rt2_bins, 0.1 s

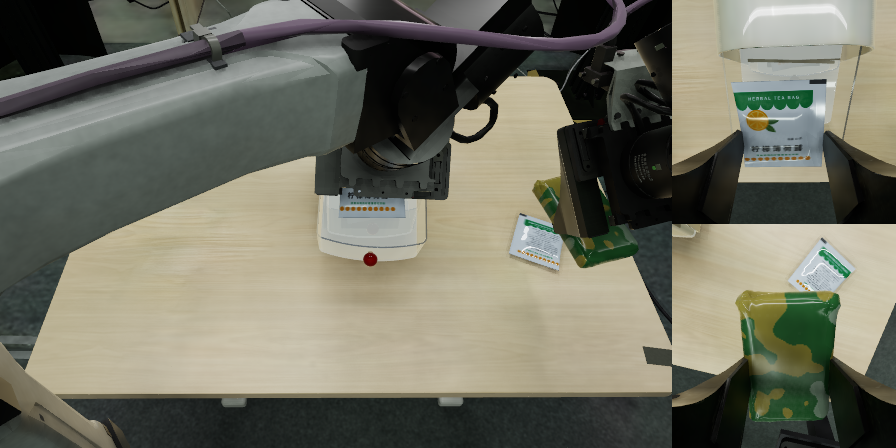R 253 -160 179, 55 14 -83, 26 -97 0, 58. L 278 63 200, 64 1 -77, -3 -100 -4, 65. Camera -42 107 567, 59 -1 -81, -1 -100 1

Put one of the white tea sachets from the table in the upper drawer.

0 128 128 128 128 128 128 106 129 128 126 128 128 128 82
